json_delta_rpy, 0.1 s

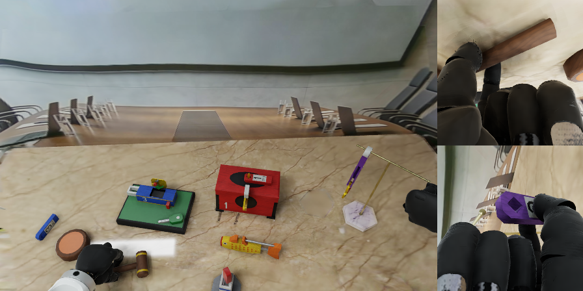R 422 -484 198, 48 -50 -72, -70 -71 2, 9, tips 14 -135 183, 14 -155 183, -3 -130 114, 11 -124 105, 25 -126 96. L 376 286 10, 8 -37 -93, 98 20 0, 12, tips -8 143 198, -10 155 184, -25 138 99, -4 131 97, 12 130 94. Camera 33 23 810, 70 -2 -71, -5 -100 -2

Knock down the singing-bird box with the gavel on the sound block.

{"right": {"grip": 0.00}, "left": {"position": {"x": -4.9, "y": 1.2, "z": 18.2}, "rotation": {"roll": -0.8, "pitch": 1.1, "yaw": 0.6}, "grip": 0.00}}
